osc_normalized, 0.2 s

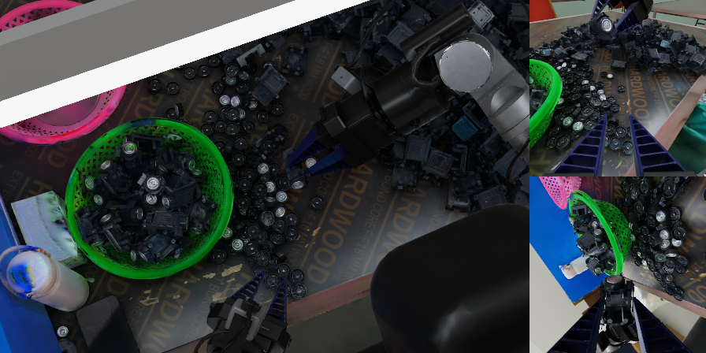R 366 -32 172, 5 84 -54, -40 -48 -78, 40. L 237 68 109, 64 -70 -32, -74 -68 3, 31. Camera 100 142 1211, 25 -11 -96, -41 -91 0

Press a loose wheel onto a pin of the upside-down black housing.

[0.064, 0.089, 0.096, -0.069, -0.108, 0.055, 0.72, -0.074, 0.004, -0.150, 0.010, 0.012, 0.046, 0.41]
